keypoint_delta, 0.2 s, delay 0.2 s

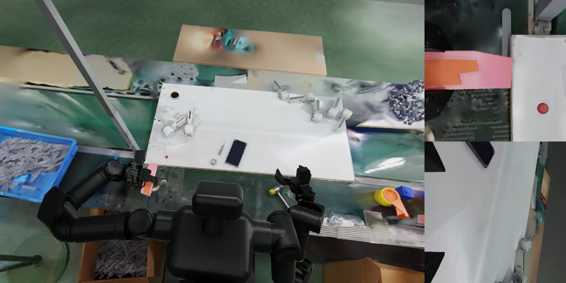R 400 1128 460, -10 56 82, 99 -5 16, 108. L -322 1239 418, 3 99 11, 99 -2 -10, 48. Camera 1251, 1 88 47, 100 -1 0

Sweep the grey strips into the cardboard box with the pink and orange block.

L457500504484502502509500498
